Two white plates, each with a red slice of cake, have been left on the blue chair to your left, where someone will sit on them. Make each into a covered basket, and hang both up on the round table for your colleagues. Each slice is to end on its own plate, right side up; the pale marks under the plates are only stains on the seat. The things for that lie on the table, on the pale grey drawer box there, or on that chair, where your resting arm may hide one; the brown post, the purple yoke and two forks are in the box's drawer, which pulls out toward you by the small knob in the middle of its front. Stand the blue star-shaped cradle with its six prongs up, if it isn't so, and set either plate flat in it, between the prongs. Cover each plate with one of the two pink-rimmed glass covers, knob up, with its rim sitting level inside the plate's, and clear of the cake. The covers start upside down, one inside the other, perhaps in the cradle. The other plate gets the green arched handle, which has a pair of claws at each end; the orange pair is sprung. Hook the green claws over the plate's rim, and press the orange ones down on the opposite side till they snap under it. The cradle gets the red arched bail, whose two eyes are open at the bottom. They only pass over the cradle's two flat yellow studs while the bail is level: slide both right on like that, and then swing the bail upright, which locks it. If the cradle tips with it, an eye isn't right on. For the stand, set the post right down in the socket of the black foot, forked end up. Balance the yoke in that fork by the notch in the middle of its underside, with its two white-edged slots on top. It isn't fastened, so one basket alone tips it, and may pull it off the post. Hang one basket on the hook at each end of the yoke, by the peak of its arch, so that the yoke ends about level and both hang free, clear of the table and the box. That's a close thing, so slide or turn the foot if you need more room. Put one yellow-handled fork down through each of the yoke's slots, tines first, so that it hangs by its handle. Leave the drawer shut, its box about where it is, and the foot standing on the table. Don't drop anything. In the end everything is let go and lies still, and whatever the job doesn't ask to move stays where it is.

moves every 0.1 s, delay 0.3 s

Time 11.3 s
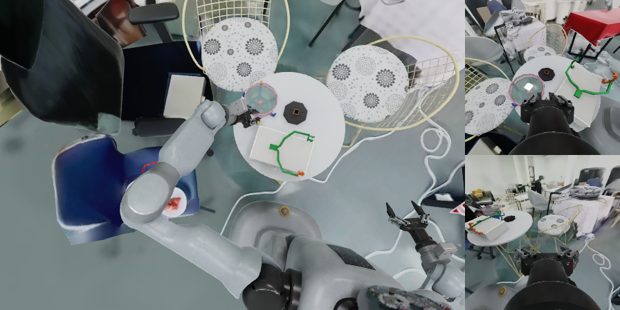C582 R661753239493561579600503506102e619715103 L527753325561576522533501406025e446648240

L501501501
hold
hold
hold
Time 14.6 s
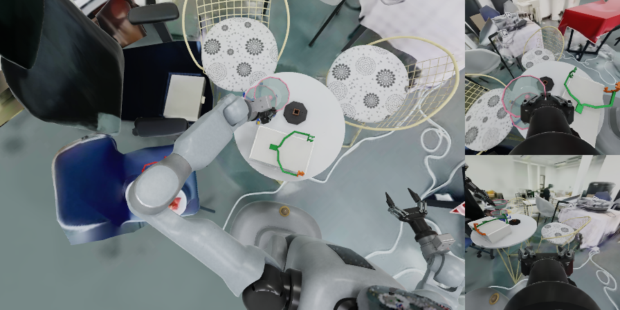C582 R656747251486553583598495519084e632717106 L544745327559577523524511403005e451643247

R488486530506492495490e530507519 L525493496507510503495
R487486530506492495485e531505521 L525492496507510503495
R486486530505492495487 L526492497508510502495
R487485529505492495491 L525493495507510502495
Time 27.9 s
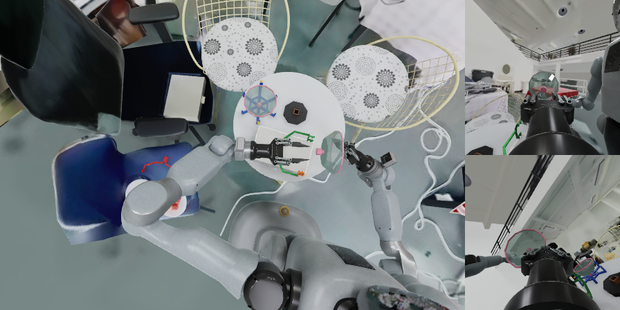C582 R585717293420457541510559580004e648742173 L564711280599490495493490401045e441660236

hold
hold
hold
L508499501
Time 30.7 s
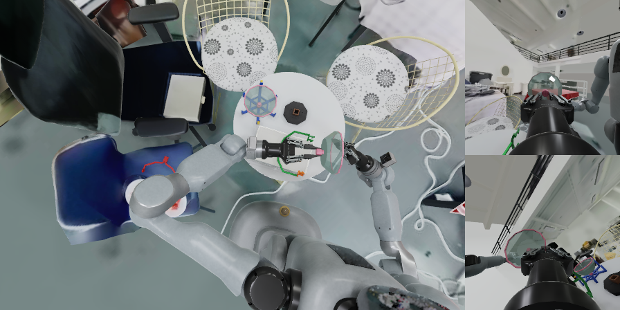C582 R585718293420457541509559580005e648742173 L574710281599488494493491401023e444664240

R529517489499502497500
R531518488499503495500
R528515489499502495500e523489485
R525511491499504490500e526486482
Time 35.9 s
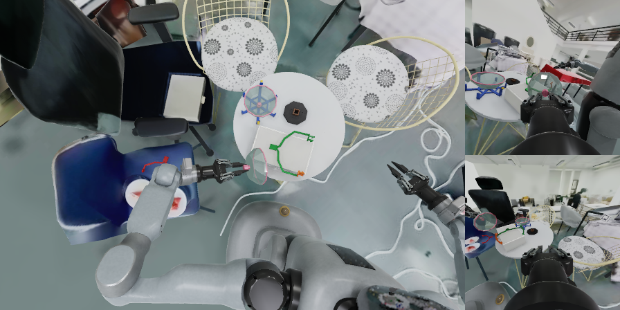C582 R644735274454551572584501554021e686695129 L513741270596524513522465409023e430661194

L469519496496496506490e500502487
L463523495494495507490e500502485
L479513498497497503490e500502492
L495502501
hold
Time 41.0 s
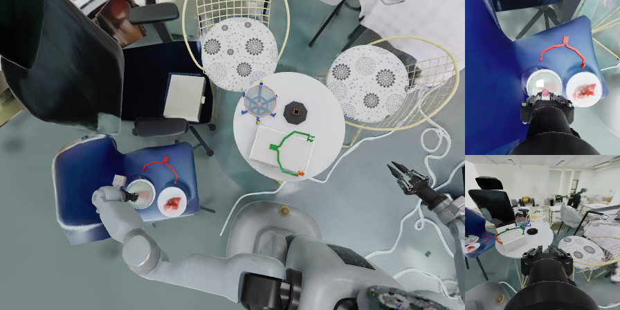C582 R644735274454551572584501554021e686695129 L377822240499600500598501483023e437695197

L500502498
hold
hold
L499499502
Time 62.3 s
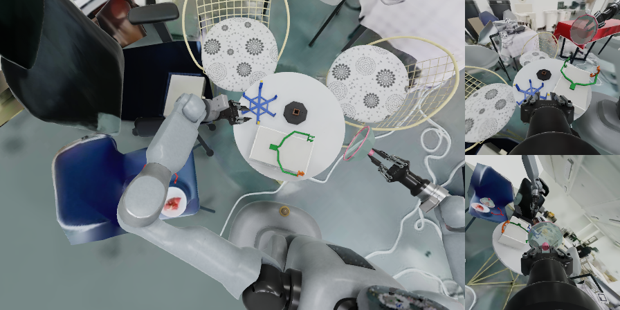C582 R621723283436535569537436567024e690701145 L516748325568572516523500403035e445646239

R531515489496506496490 L487530507497493508500
R522510492497505497490e493500487 L491521505498496506500
R519508494497504497490 L492518503497497505500
R517506494497503498490 L491518504498496505500
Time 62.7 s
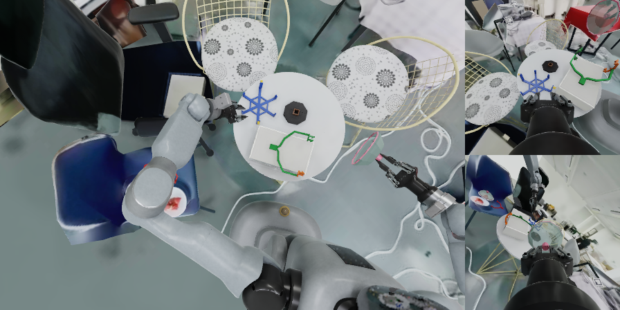C582 R631728279443541571539437567024e689697138 L512757329559579519532500405035e448646244

R517506495498503498490 L492517503498496505500
R515506496499503498490 L493514501498497504500
R512505497499503498490 L495511501499498503500
R510503498499502499490 L495510500499498502500
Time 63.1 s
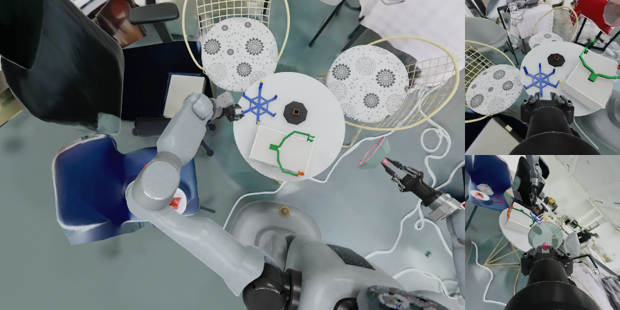C582 R638732276448547572539439568024e688696133 L509764332552583521537500407035e451647247

R508502498499502499490 L496509499
R508502499 L496507499499499502500
R507502498 L496507500
R507501499499501499490 L498507499499499502500
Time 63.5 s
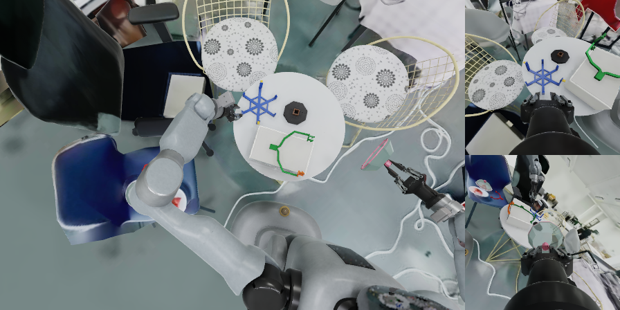C582 R642734274451549572540439568024e686696131 L507768333548585522541501409035e452647249

R508502499 L497507499498499502500
R506501500 L498505498
R504500500 L498504498
R503499501 L498503497
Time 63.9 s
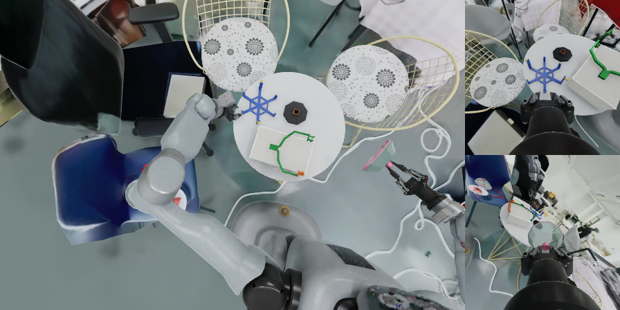C582 R643735273452550572541440569024e686696130 L506769334546586523542501409035e453648250

R502499501 L499502497
R502499501 L499502497
R502499501 L499502497
R502499501 L499502497
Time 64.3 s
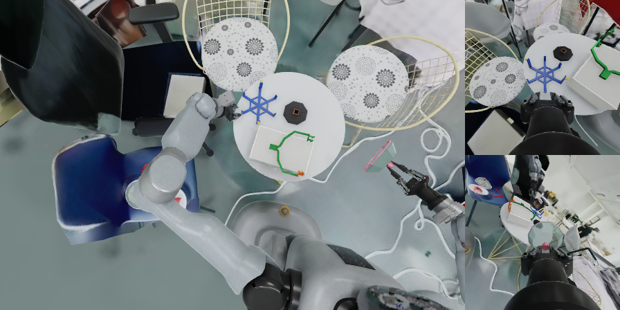C582 R645735273453551572540440569024e686696130 L506770334545586522542501409035e454648251

L499502497
L499502498
L499502498
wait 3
L505512502
L511524505
L512522505
L509514507
L504506506501499500465
L502501502501500500465
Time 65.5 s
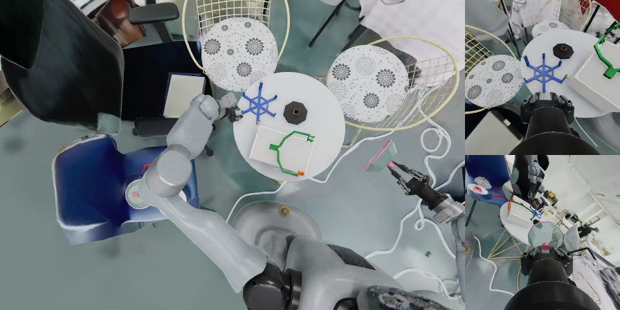C582 R645735273453551572540440569024e686696130 L509777334545587521542500409035e456651254

L501499501500500500476
L501499501500500500489
L500499501500500500489
L500499501500500500489
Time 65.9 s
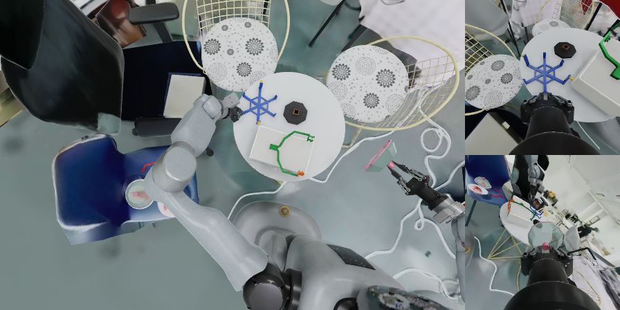C582 R645735273453551572540440569024e686696130 L510780335545587521542500409012e458652256

L501489501
L501479501
L501464501
L500456499
L502471500
L503492499
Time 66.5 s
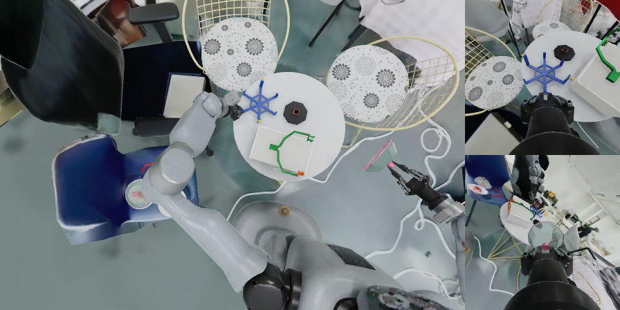C582 R645735273453551572540440569024e686696130 L510773336544587521542500409012e457650255

L500502497
hold
hold
hold
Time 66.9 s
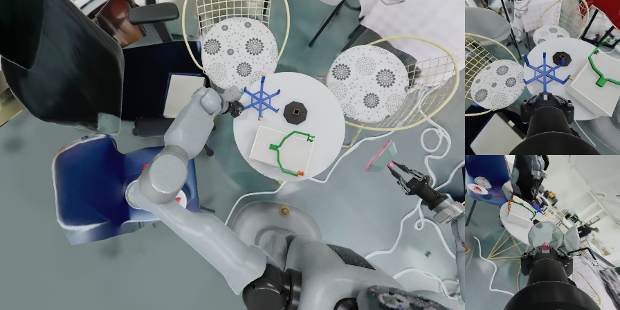C582 R645735273453551572540440569024e686696130 L511764336545587522542501409012e455645251

L514500500500502500490
L529500501500503500490
L541499502500504499490
L527498502500503499490
L524500500500503500490
L531500500499504500490
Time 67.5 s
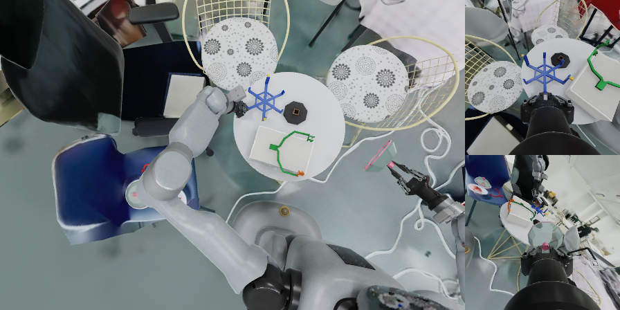C582 R645735273453551572540440569024e686696130 L517765336545587520540500408012e457645254

L541498499499506499490
L525498500500503499490
L523499500500502500490
L531500499500504500490
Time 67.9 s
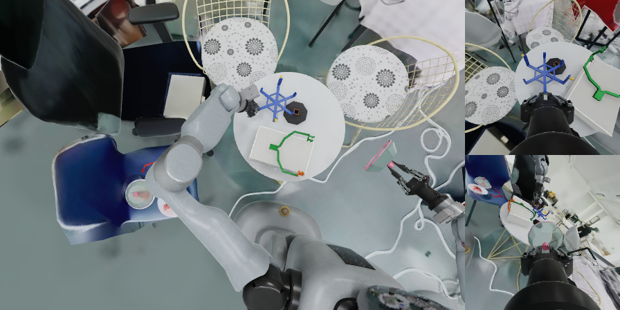C582 R645735273453551572540440569024e686696130 L529765336547587517535499406012e463645259

L541498499500506499490
L525498501500503499490
L523499500501502500490
L530500500501503500490
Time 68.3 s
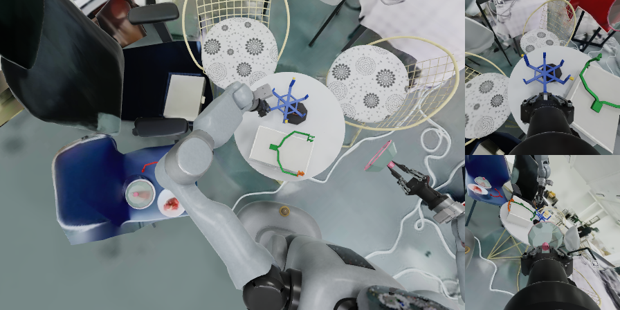C582 R645735273453551572540440569024e686696130 L541765335548587514530498405012e468645263

L541499496500505499490
L526499498500503500490
L523500499500503500490
L530501497500504500490
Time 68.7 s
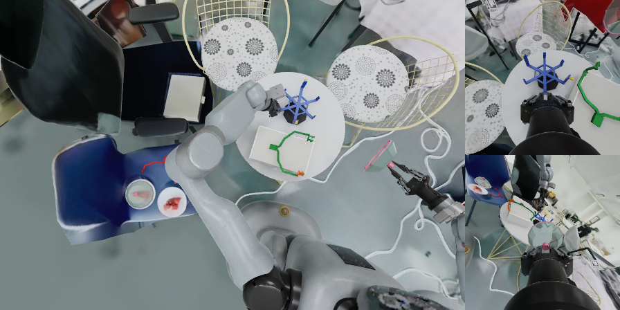C582 R645735273453551572540440569024e686696130 L552765335549586512526499403012e474646267

L539500494501506500490
L525499497501503500490
L522502493501504500490
L527505487501506500490
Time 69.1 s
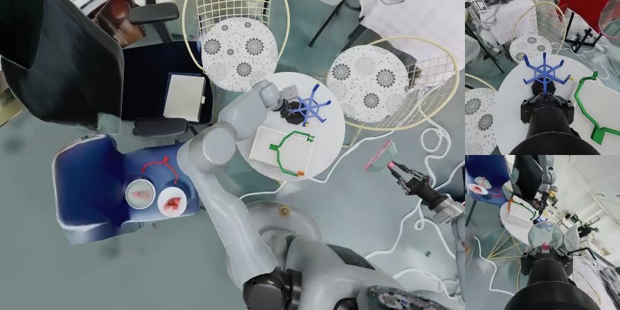C582 R645735273453551572540440569024e686696130 L564765333549587509520498402012e481646270

L534505483500507500490
L524502489500505500490
L517503491501504500490
L515505491501504500490
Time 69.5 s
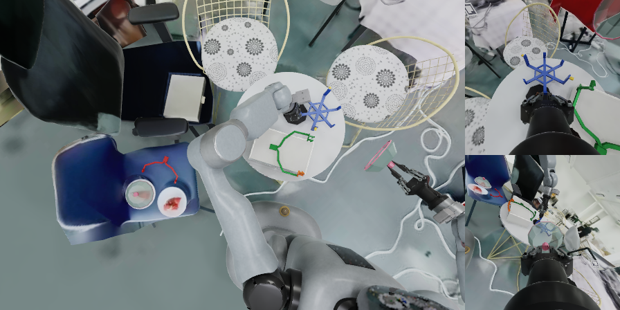C582 R645735273453551572540440569024e686696130 L574767329550587506514499401012e486647273

L517505489500505500490
L514503491500504500490
L511501494
L509501496501502500490
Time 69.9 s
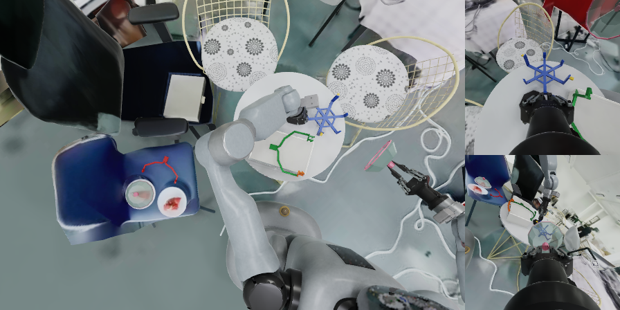C582 R645735273453551572540440569024e686696130 L581769325549587504508500400012e491648275

L509502495
L508502495500502499490
L507501495
L507501496500502500490
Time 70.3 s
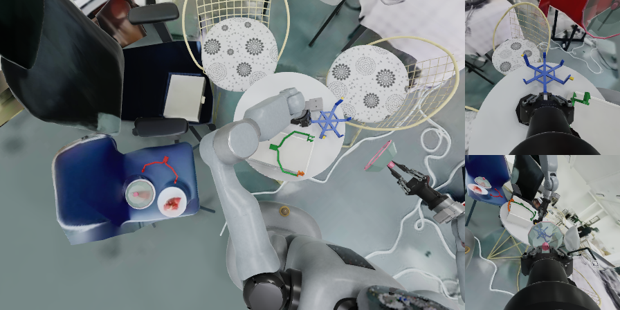C582 R645735273453551572540440569024e686696130 L584770323549587503504500400012e493649275

L508500497
L506500498
L503500500
L502499500
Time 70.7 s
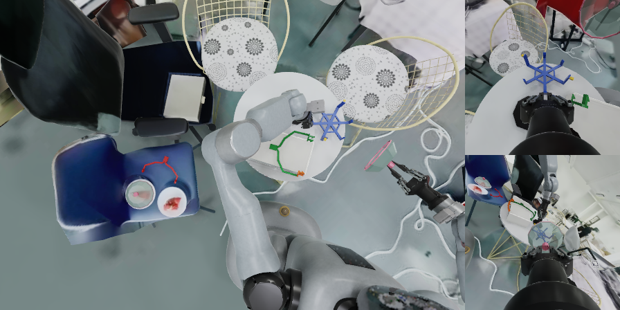C582 R645735273453551572540440569024e686696130 L586771321549587501502500400012e494649276

L502499501
L502499501
L502499501
L502499500
L502499500
L502499500
L502499500
L502499500
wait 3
L500507500
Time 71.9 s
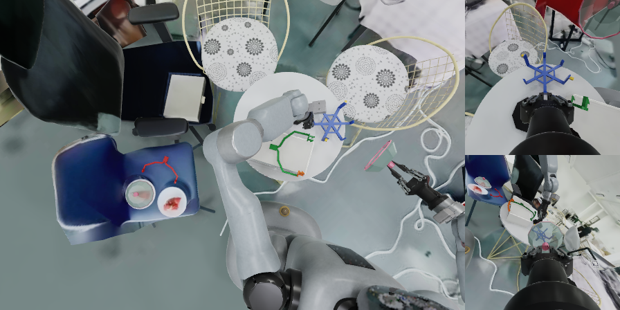C582 R645735273453551572540440569024e686696130 L587771321550587501502500400012e495650276

L500512500
L499513500501500500490
L499510502
L499509501
L498506501
L498505501
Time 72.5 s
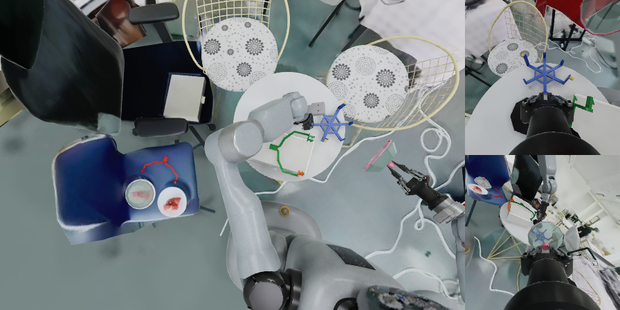C582 R645735273453551572540440569024e686696130 L588774321550587502502501400012e496652277

L499506501
L499508500
L499507501
L498504501
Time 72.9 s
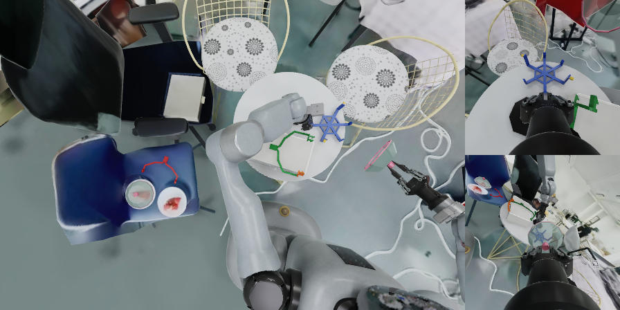C582 R645735273453551572540440569024e686696130 L588777321550587502502501400012e496653277

L498502501
L499501501
L498501501
L498501500
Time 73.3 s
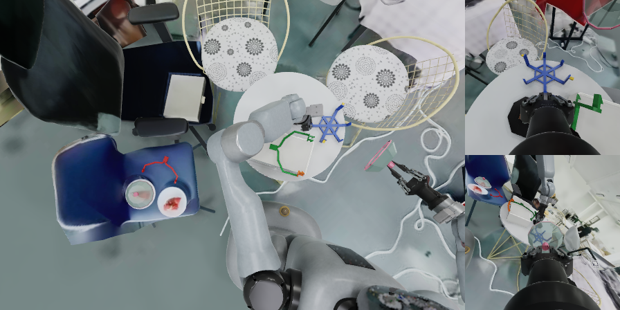C582 R645735273453551572540440569024e686696130 L588779321550587502502501400012e497655277

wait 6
L500500501500500500518
L500500500500500500518
L494486500500500500515
L488473500500500500505
L482459502
L480455499500502500500
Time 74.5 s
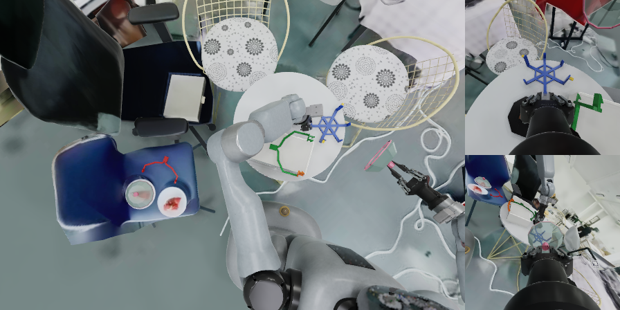C582 R645735273453551572540440569024e686696130 L588779321550587502502501400024e497655277

L471459499501505499506
L461465498501506498506
L460478492500505499508
L467486487500505499506
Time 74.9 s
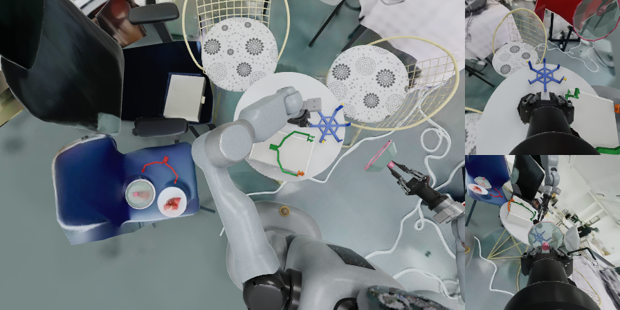C582 R645735273453551572540440569024e686696130 L580761321550586501499502400029e487644272

L472490482499506499500
L471497480499505499506
L472501479499506499505
L472505475498506499500
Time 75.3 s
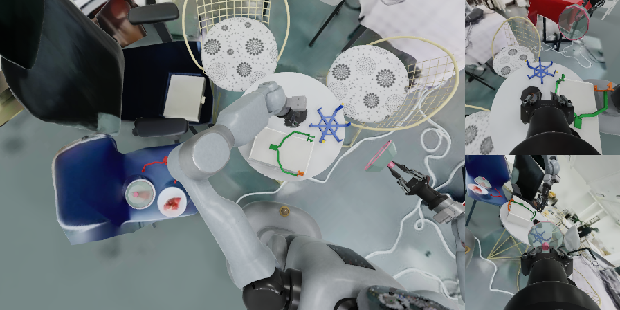C582 R645735273453551572540440569024e686696130 L565752318552585498490503401037e475638265

L473504477499506499500
L473505476499506499500
L475505478499505499500
L484503486
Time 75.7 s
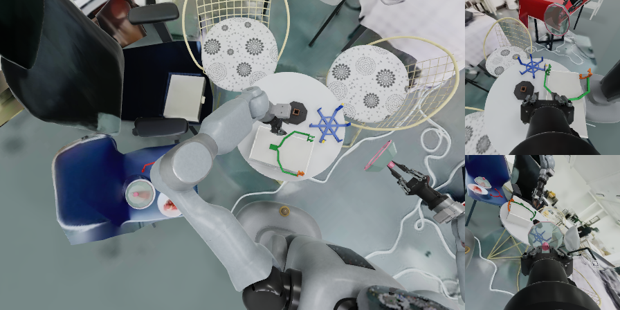C582 R645735273453551572540440569024e686696130 L553753309553584492482502402042e467637259

L488503488499502500500
L488502488499504500500
L487504489
L490502492500502500500
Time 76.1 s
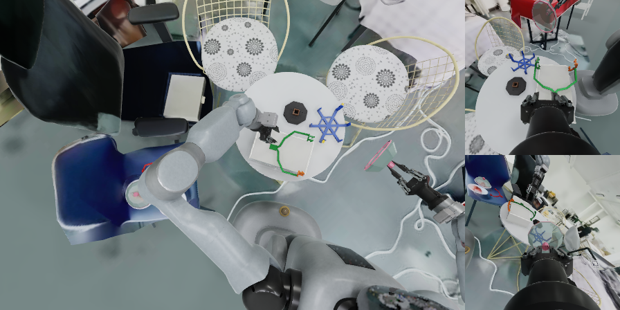C582 R645735273453551572540440569024e686696130 L544755302553584488476502403042e460638254

L492502493
L493501494
L494501495499501500500
L495501495
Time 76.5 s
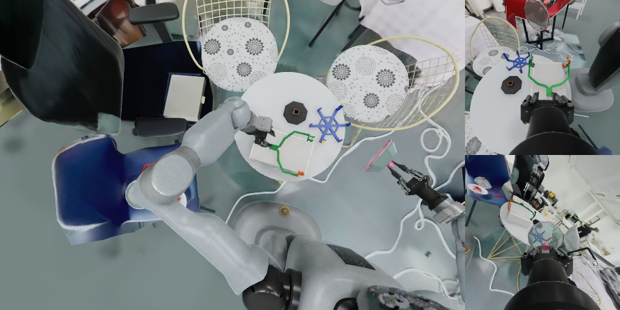C582 R645735273453551572540440569024e686696130 L540756298553584486472501404042e457638252

L495501497500501500500
L494502496
L496501497
L497500498
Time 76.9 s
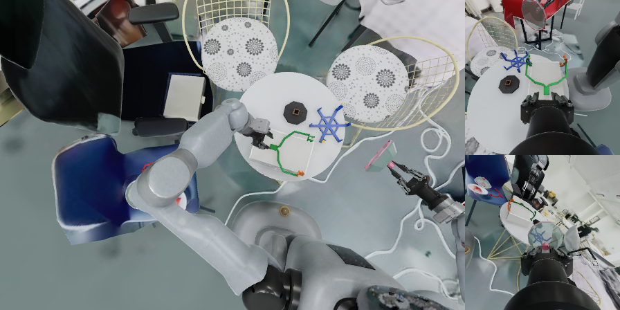C582 R645735273453551572540440569024e686696130 L538756296553583484470501404042e456638250

hold
hold
hold
hold
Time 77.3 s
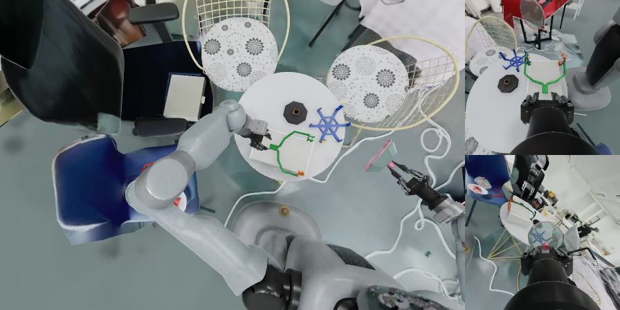C582 R645735273453551572540440569024e686696130 L536757295553583484470501405042e455639250

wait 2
L507511497
L514522495500501500500
L514522493
L512515497
L506507501500500500460
L502502501500500500460
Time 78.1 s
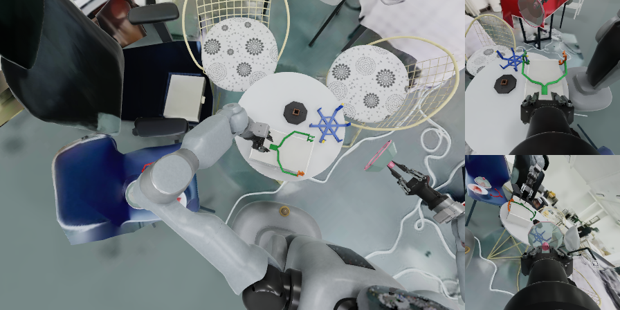C582 R645735273453551572540440569024e686696130 L539761294553583484470501405042e457640252

L501500502501500500469
L501500501500500500479
L501500500500500500479
L501500501500500500479
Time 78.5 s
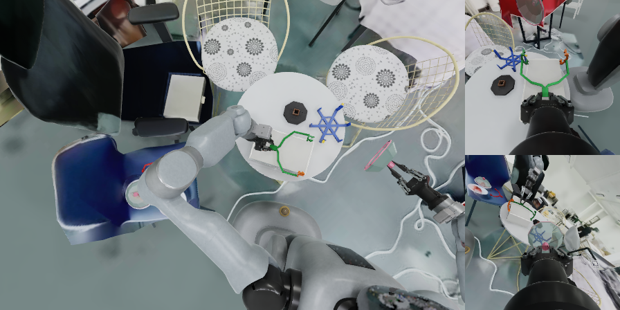C582 R645735273453551572540440569024e686696130 L541765293553583483469501405022e459641254

L501490501
L501480501
L502465501
L501456500
L502472501
L502492500
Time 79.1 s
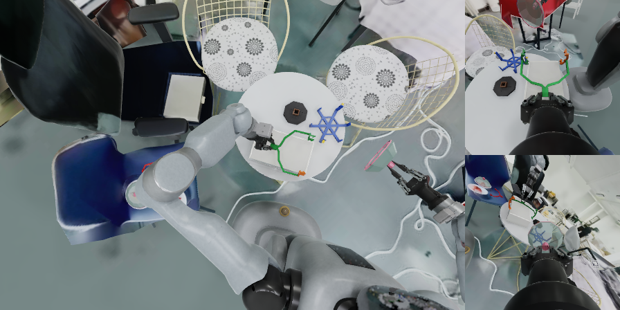C582 R645735273453551572540440569024e686696130 L541759293552584483469500405022e458639252

L501501498
hold
hold
hold
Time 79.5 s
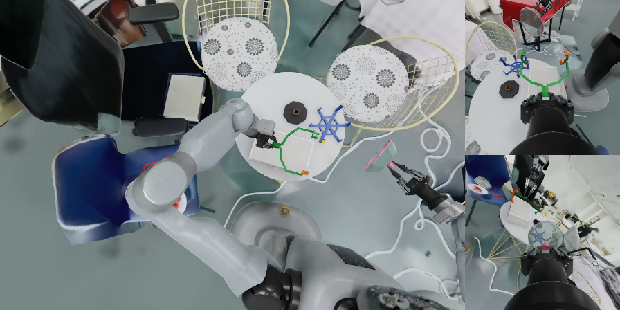C582 R645735273453551572540440569024e686696130 L542750293553583484469501405022e454636248

L490499498498494494490
L480497497497489489490
L473498497496486487490
L476495498496486487490
L475496499497486487490
L475496498497487487490
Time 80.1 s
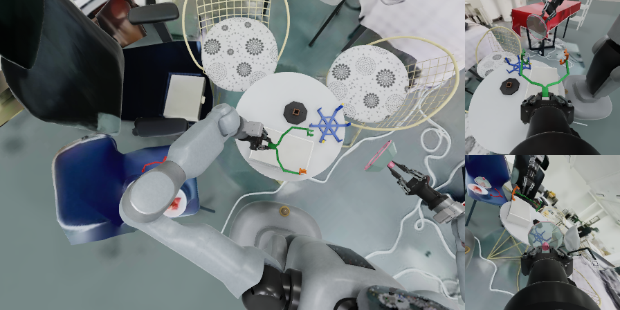C582 R645735273453551572540440569024e686696130 L536749292563577487479500402022e447641240

L475497498497487487490
L476497499497486487490
L476498499497486487490
L476498499498486487490
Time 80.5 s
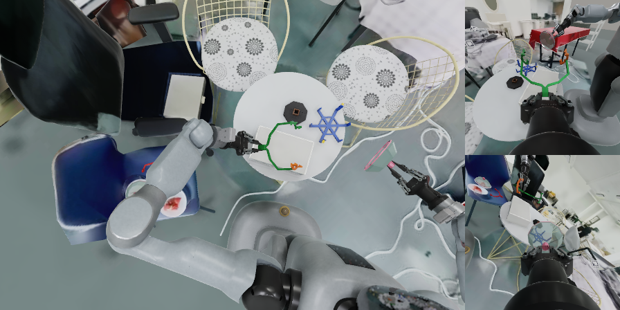C582 R645735273453551572540440569024e686696130 L527748290578563497498497400022e437651224

L475499498498486487490
L475500497498487486490
L475500498498487487490
L475501498498487488490
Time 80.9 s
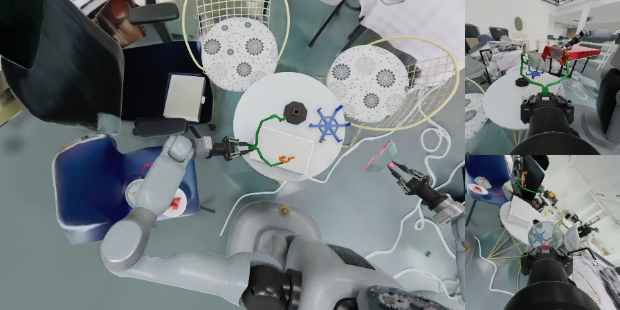C582 R645735273453551572540440569024e686696130 L517746289588546512517492402022e432661209

L476501497499487487490
L476502497499487487490
L476503497499487486490
L476501498500487486490e504527473
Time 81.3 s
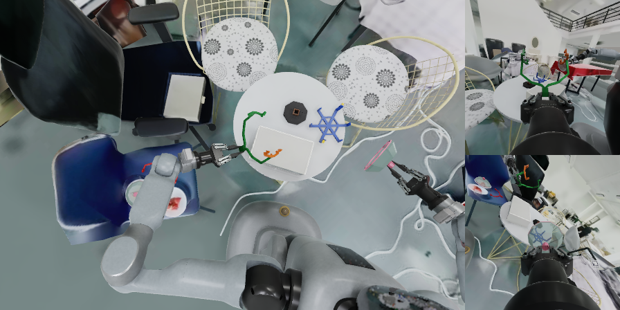C582 R645735273453551572540440569024e686696130 L508746288592528528533484407022e430668198

L476503497499487487490e506534465
L476502498499487486490
L477501499500487486490
L476502498500487487490
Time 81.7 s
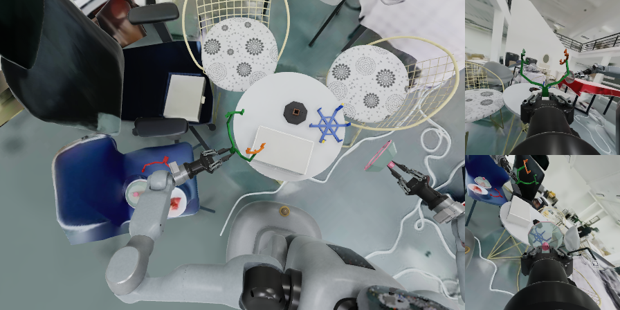C582 R645735273453551572540440569024e686696130 L498746287589509545546475415022e431675189

L476503496501488486490e517535470
L476503498501488486490e520537471
L475503499501486486490
L476501499502487486490
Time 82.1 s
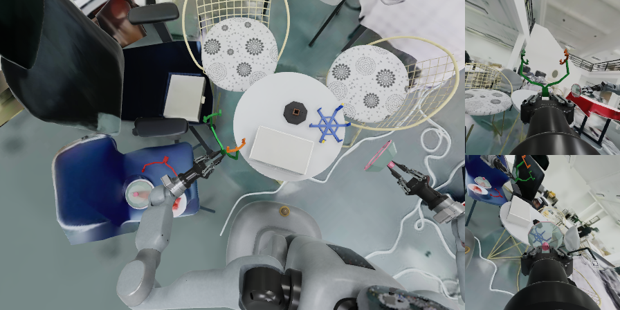C582 R645735273453551572540440569024e686696130 L489746286579492560554464424022e436688178

L477501498502488486490
L476503497501488486490
L476504496502488486490
L476504496503488486490
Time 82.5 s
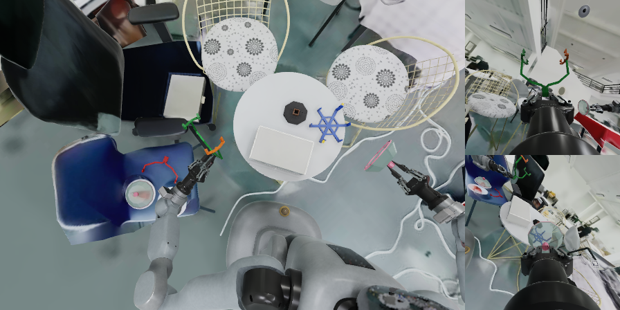C582 R645735273453551572540440569024e686696130 L480747285563475574559453434022e444701168

L476504497503488485490e528529487
L476505496503489485490e530528488
L474504496503488486490
L474503497503488486490
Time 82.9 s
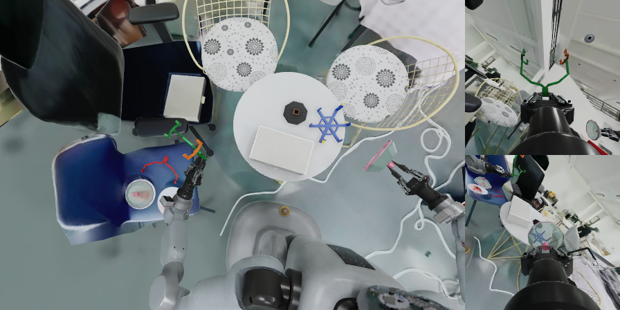C582 R645735273453551572540440569024e686696130 L470748283542461582558443442022e453711162

L475503496504489486490
L475504495505489486490e531524498
L474505495505489486490e534525499
L474505495506489485490
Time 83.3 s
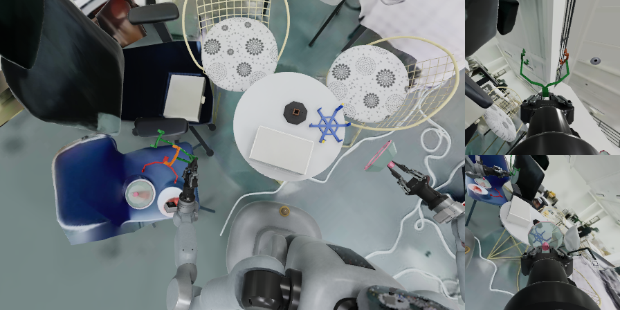C582 R645735273453551572540440569024e686696130 L460749282518451585554433449022e464721159

L476505495506490487490
L481505496505492490490
L484504496503493492490
L490501498502496495490e517509501
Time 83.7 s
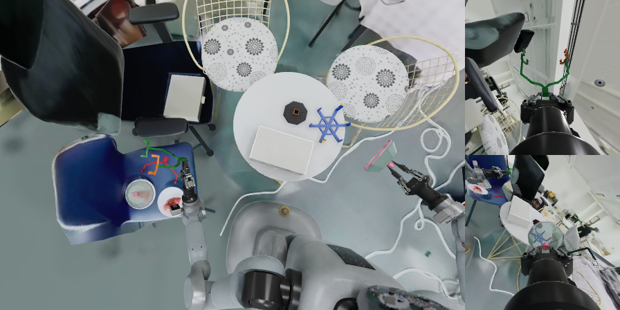C582 R645735273453551572540440569024e686696130 L450751280494443582546426451022e476730159

L493501499502497496490e517509502
L490501498502496495490
L491502498502496496490
L493501498502497497490
